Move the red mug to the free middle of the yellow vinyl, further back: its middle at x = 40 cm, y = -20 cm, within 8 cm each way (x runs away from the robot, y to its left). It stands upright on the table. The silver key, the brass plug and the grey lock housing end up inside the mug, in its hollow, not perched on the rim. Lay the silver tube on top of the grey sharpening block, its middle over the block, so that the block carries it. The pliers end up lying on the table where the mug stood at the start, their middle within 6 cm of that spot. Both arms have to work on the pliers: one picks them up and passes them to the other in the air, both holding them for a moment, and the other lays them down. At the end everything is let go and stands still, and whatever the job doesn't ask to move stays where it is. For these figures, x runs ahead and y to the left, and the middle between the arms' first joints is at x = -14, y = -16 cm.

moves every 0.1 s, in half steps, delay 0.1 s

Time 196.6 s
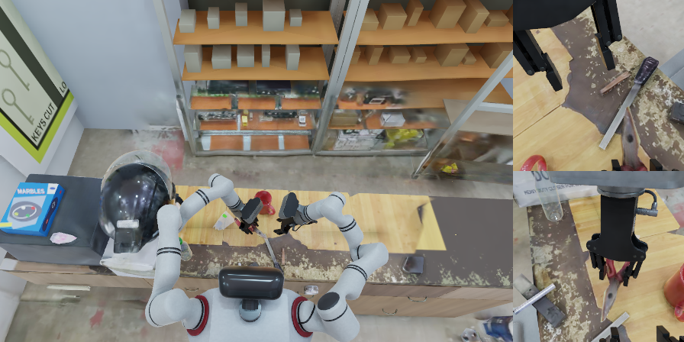C556 R523790377452587514529500596044e592747334 L498807381535593489437514424035e433725353

L460524502523552517490e504488500
L458524502523558517490e502486500
L454524504523562517490e500486500
L450522506521562519490e500484500
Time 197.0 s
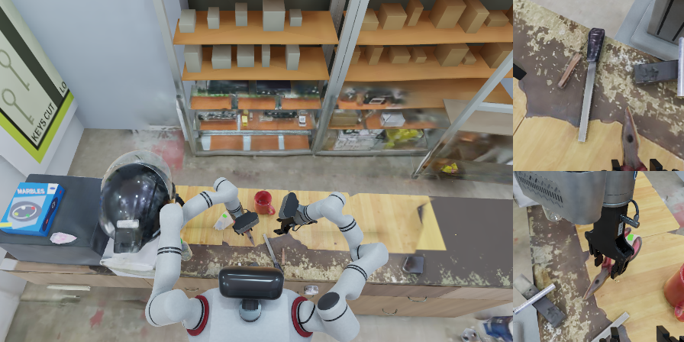C556 R523790377452587514529500596044e592747334 L490813381520598493410515459035e434723353

L448522506519564519490e502484500
L446520506517568521490e502484500
L444518506515570523490e502484498
L444514508513572523490e502484498
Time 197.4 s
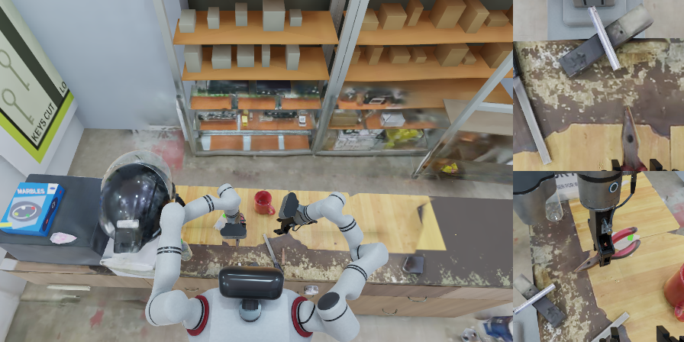C556 R523790377452587514529500596044e592747334 L479817381504600500401504510035e434720353

L442512509509572524490e500484498
L440512511507570524490e502484498
L440510509503570524490e502484498
L442506509501570526490e504484498
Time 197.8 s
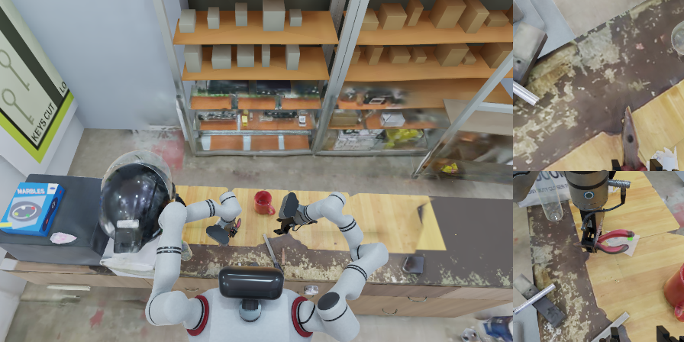C556 R523790377452587514529500596044e592747334 L468820382489599507421487560035e435717353

L442504509499568526490e504484498
L444502508497566526490e504486498
L444500508495564526490e502486498
L448498506493560526490e502486498
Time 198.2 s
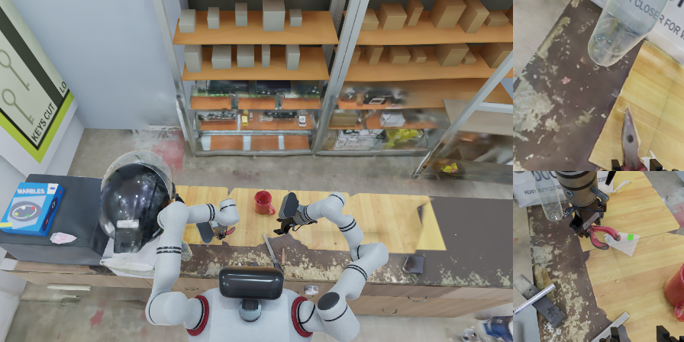C556 R523790377452587514529500596044e592747334 L456821383476596514465478591035e436714352

L450498506493556524490e502486498
L452496506491554524490e502486498
L454496506491550522490e502488498
L458494504491546520490e502488498
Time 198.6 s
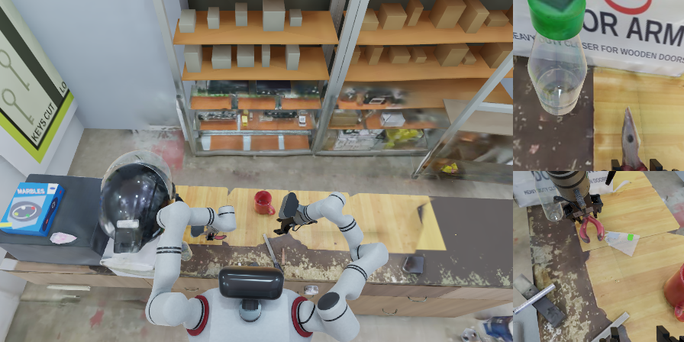C556 R523790377452587514529500596044e592747334 L446821383466592520509482598035e436711352

L460494502491542520490e502490498
L466494503491536518490e502492498
L470496503491530516490e502494498
L474496503493526514490e502494498
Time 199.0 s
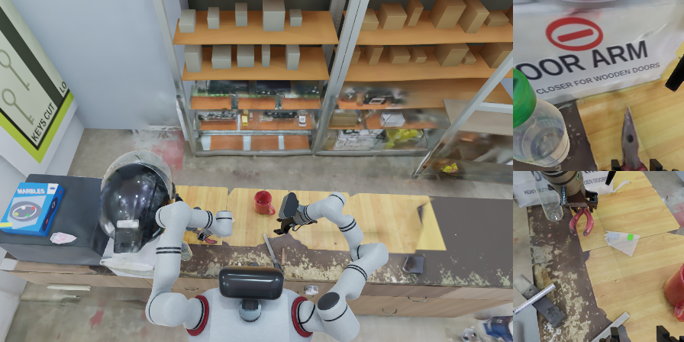C556 R523790377452587514529500596044e592747334 L439820383460589524539493592035e436710351

L480496503494522510490e500494498
L484496503496514508490e500494498
L488496503498508506490e500496500
L494498502e500498500
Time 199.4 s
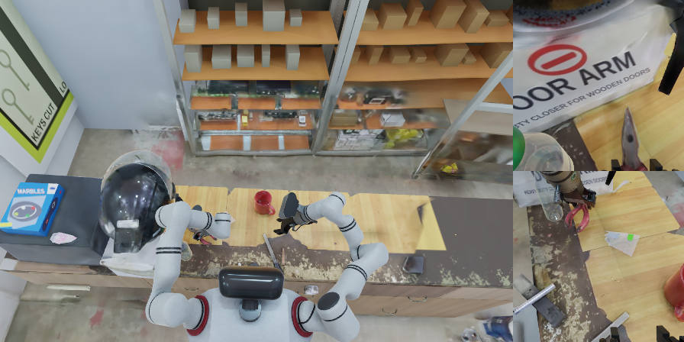C556 R523790377452587514529500596044e592747334 L436820383458587526551500586035e437709351

L496498500
L496498502
L494498502
L494500500
L496500500
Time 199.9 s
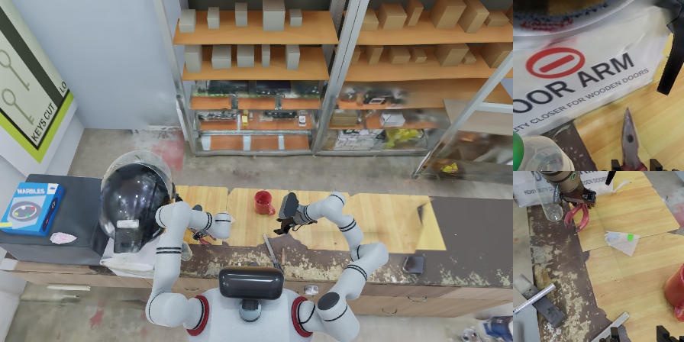C556 R523790377452587514529500596044e592747334 L436820383457587526552500585035e437709351

hold
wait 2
L500508500
L500516500
L500520500
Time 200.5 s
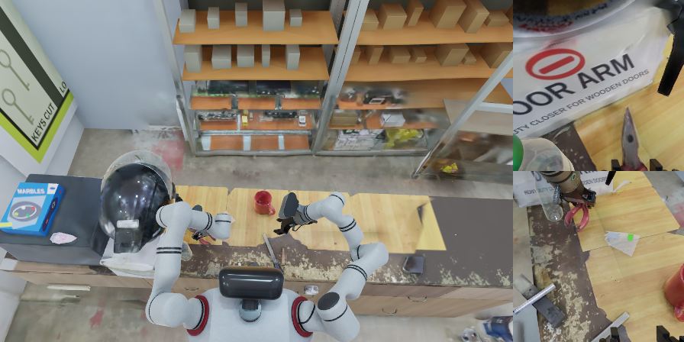C556 R523790377452587514529500596044e592747334 L435820383457586526552500585035e437709351

L500522500
L500522500
L502522498
L502522500
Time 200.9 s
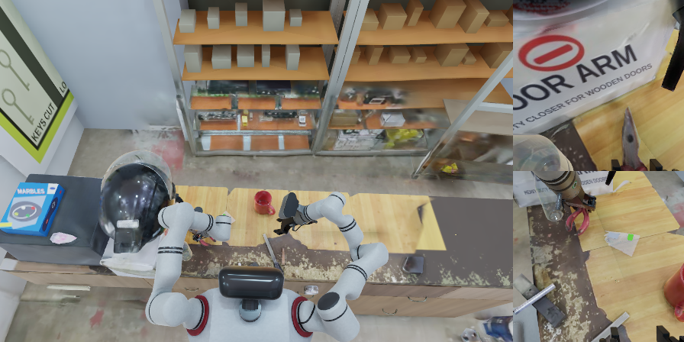C556 R523790377452587514529500596044e592747334 L435824383457586526552500585035e438712352

L500522500
L500522500
L500522498
L502522500
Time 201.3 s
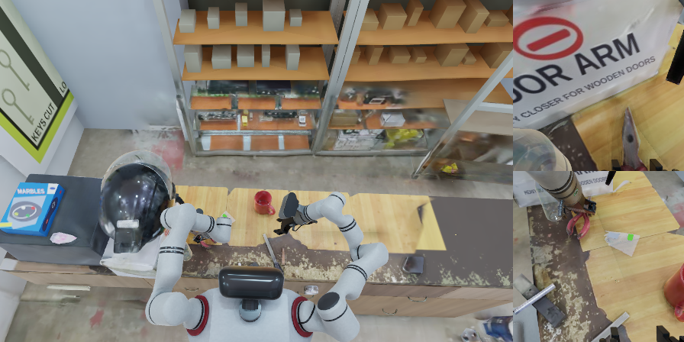C556 R523790377452587514529500596044e592747334 L435828383457586526552500585035e439716353

L500522500
L502520500
L500520498
L502516500
